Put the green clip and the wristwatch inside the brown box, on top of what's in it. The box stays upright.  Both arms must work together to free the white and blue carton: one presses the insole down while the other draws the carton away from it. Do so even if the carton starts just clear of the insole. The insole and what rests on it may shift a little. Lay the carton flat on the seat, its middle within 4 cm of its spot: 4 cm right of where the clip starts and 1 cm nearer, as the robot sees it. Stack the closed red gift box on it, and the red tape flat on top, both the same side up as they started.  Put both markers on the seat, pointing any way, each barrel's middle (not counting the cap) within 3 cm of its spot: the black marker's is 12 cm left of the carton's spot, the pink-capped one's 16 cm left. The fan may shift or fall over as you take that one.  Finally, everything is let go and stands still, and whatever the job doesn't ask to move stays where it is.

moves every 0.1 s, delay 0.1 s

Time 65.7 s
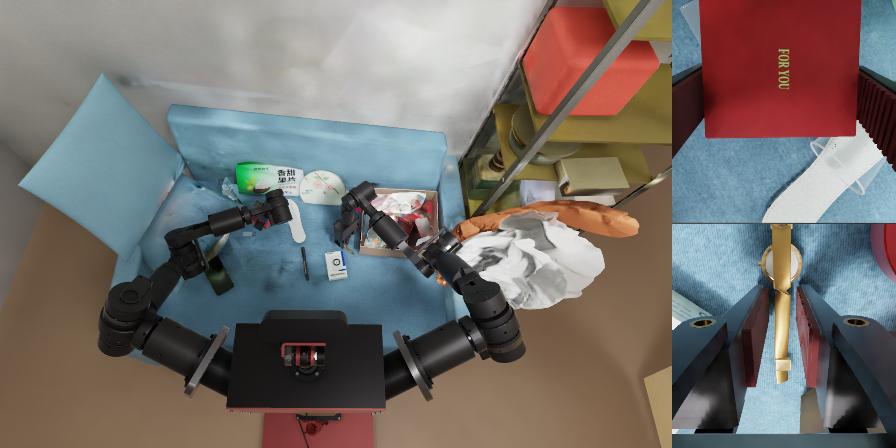C562 R517869422499600505570498572017e578778365 L437848441476593527545486588076e389768377

R500501499500500500493
R500501499499500500493
hold
hold
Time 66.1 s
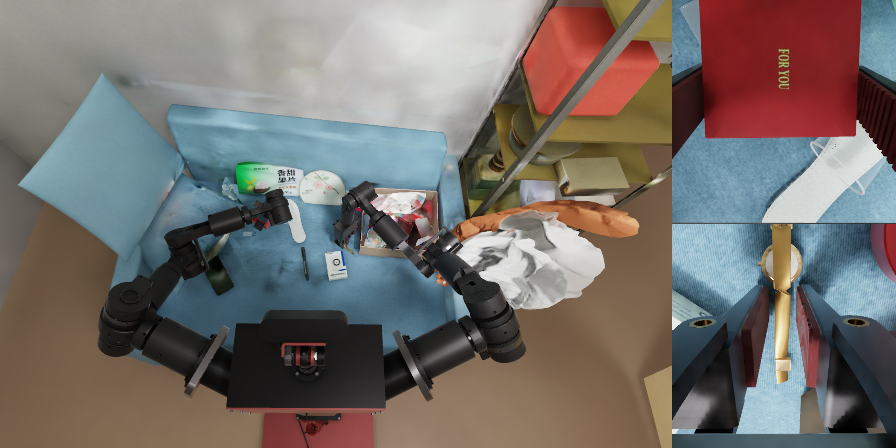C562 R517869422498600504570498572017e579778365 L437848441476593527545486588076e389768377

hold
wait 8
R500495499
R500489499
R500486500501500500490
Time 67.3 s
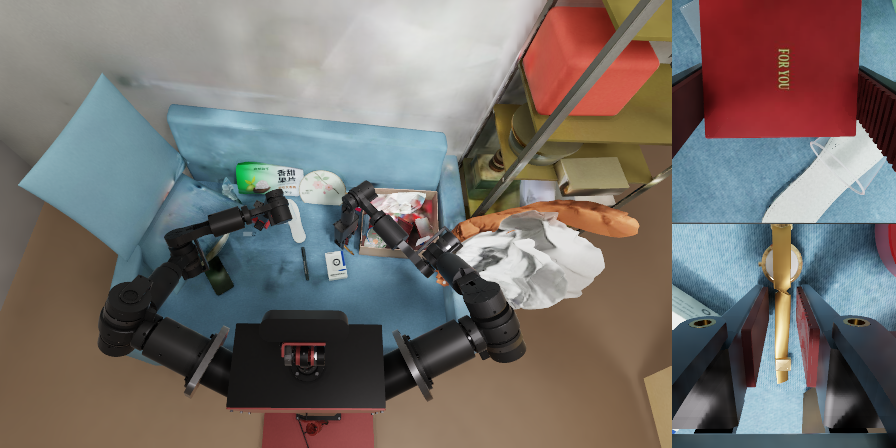C562 R516868420498600503569499572017e579778366 L437848441476593527545486588076e389768377

R500490501
R501490501
R501487501500499500490
R500485501501498500490
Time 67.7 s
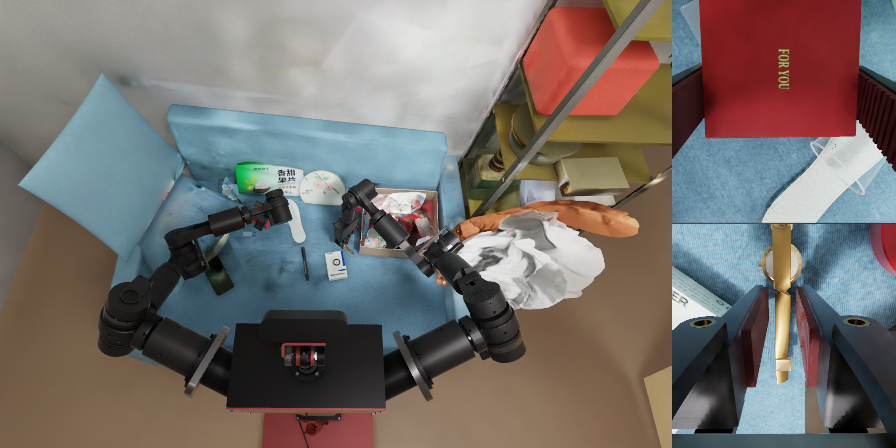C562 R517863420498600503569499572017e580778366 L437848441476593527545486588076e389768377

R500485502
R501485502500498500490
R501485502
R500485502500498500490
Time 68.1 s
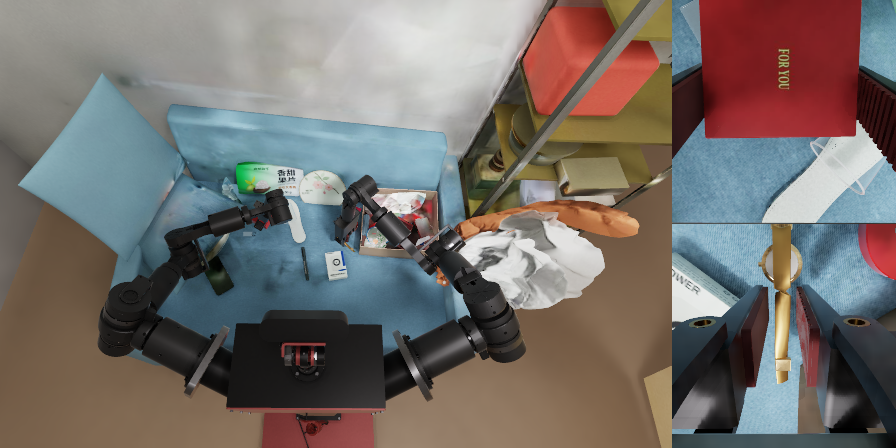C562 R517857420498600503567499574017e581777367 L437848441476593527545486588076e389768377

R500485502501497500490
R500484502
R501485501500498500490
R501489501
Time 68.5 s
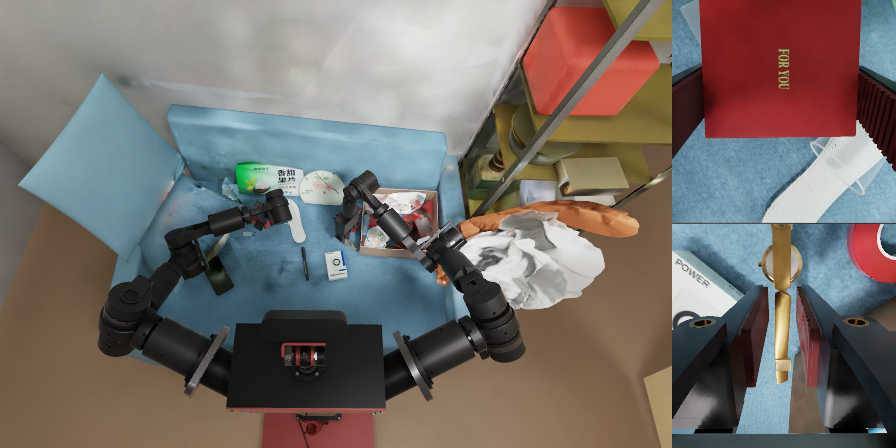C562 R517852420498600504564499577017e581775369 L437848441476593527545486588076e389768377

R500488502500499500490
R500486502501498500490
R500484502
R501485502500498500490
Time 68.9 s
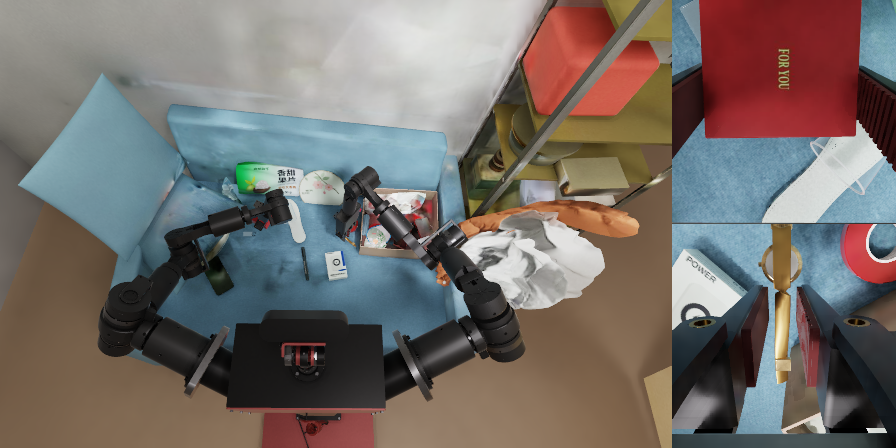C562 R517846420498600504562498578017e582774371 L437848441476593527545486588076e389768377

R501485502500497500490
R501485502
R500488501
R500488501500498500490
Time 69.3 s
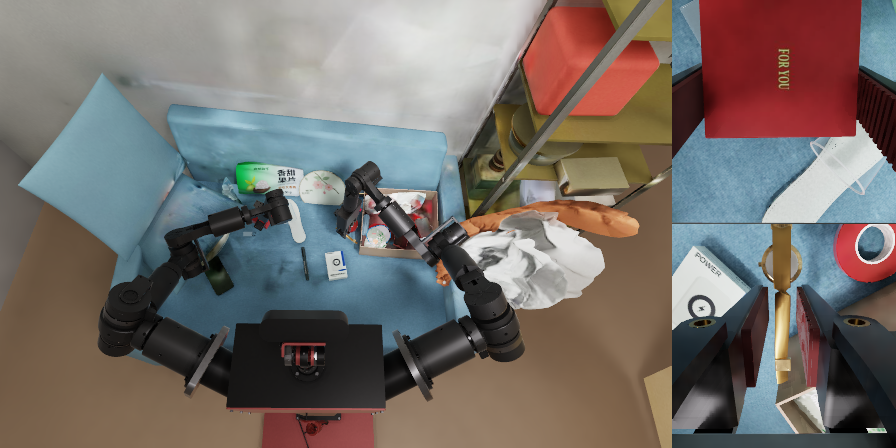C562 R517841421497600504560498580017e582772372 L437848441476593527545486588076e389768377

R500486501
R501485502501498500490
R500486502
R500492502
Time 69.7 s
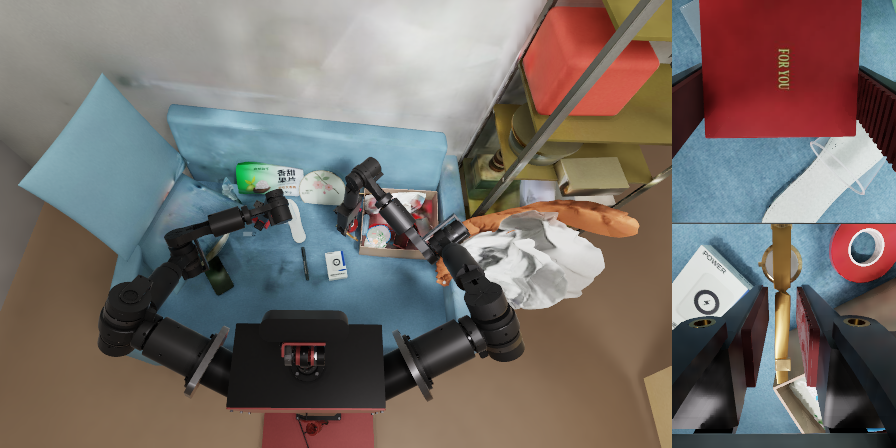C562 R517836421497600504558498582017e582770373 L437848441476593527545486588076e389768377

R500497501
hold
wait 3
R504500503500498500490e502498502
R514500510500494500490e512495506
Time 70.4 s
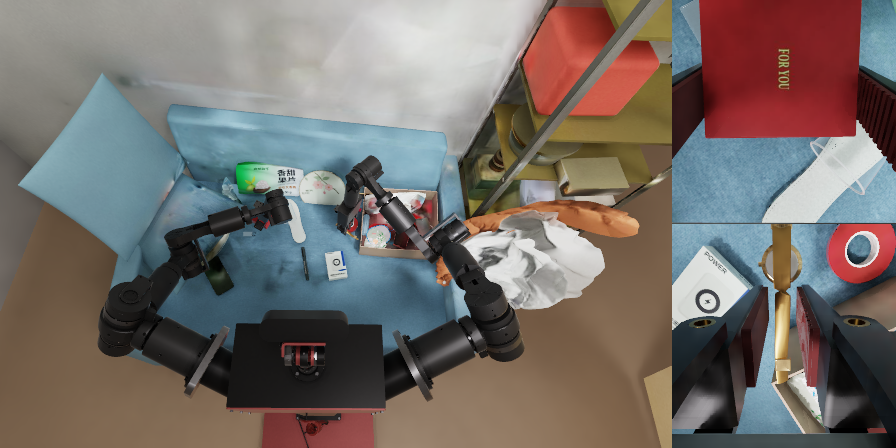C562 R518835421497600504556498583017e584769375 L437848441476593527545486588076e389768377

R528500519500489499490e523491510
R541499526500485499490e533487513
R550496530500484500490e540484513
R554493531500484500490e543481512
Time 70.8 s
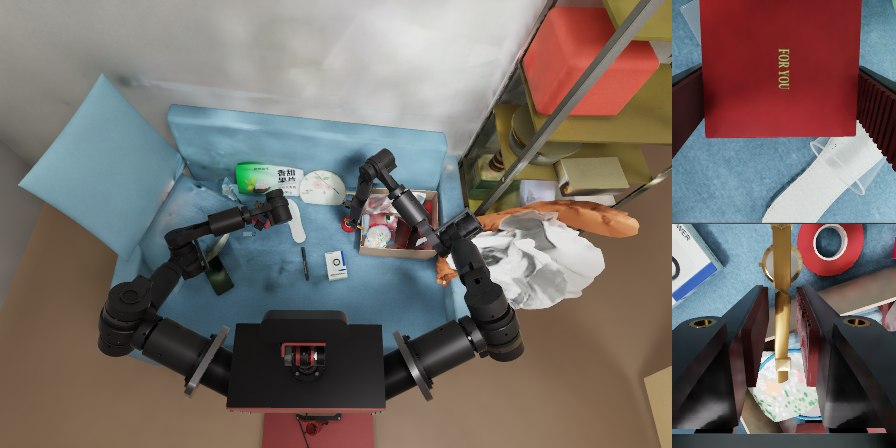C562 R532833431496600504536498593014e595765378 L437848441476593527545486588076e389768377

R553491530501484500495e542479510
R548490526501486500491e537480507
R539490520501490500491e529484504
R525493512501495500491e518490502
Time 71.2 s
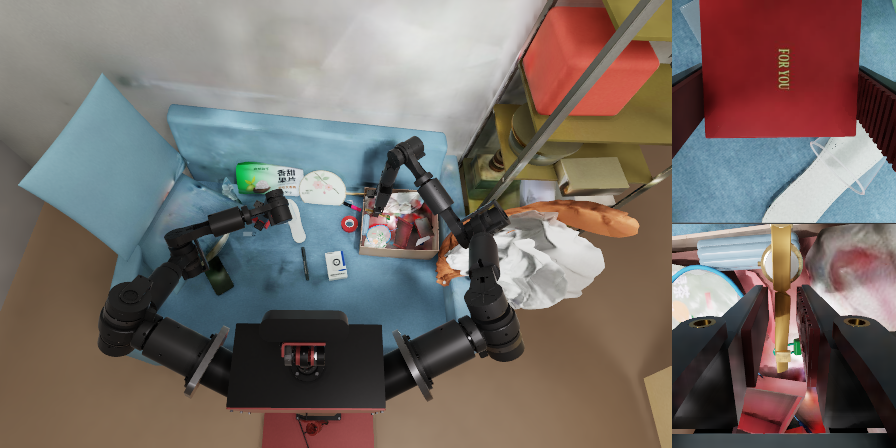C562 R551830440495600503515497599017e608758381 L437848441476593527545486588076e389768377

R511497505e508495501
R503499501
hold
hold
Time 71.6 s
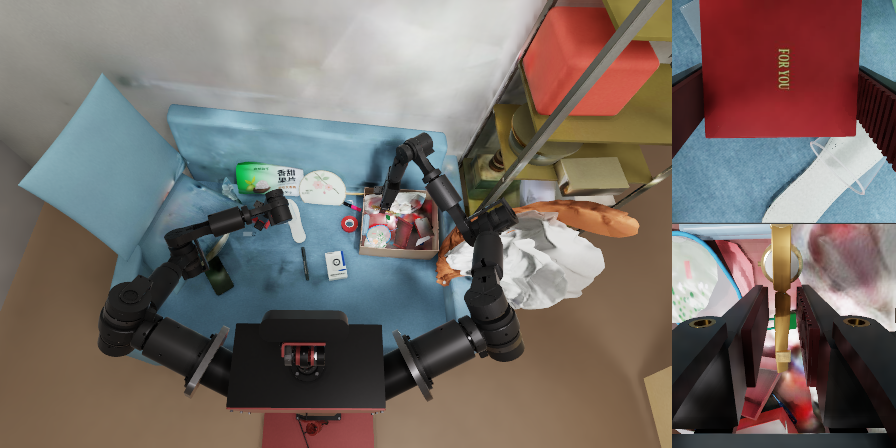C562 R553829442495600504514497599017e612756382 L437848441476593527545486588076e391768377

hold
L513501497500504500490e507499500
L547504487500514500490e521497501
L586506471500527500490e539494500
L615507451500537500490e552491497
L624508434500542501490e559488493
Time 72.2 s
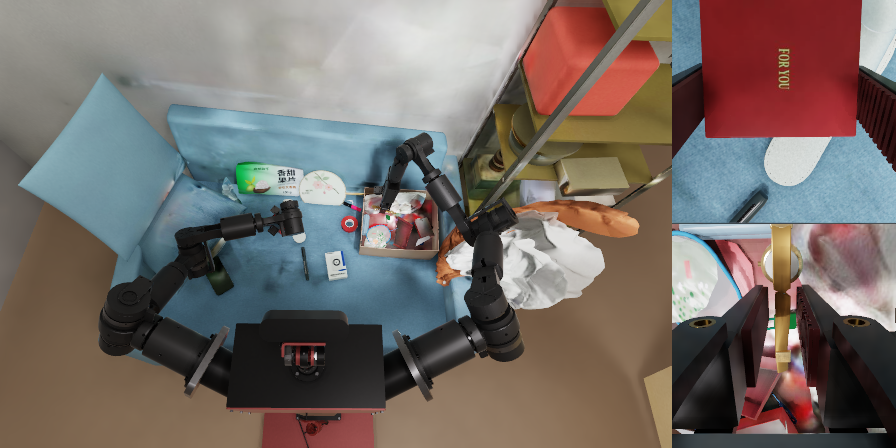C562 R553829442495600504514497599017e612756382 L466850431486593534572486568076e402766376

L616509423501542502490e560487488
L596509422502538503490e554487486
L570508433502531503490e542489486
L540506457502520502490e526493490
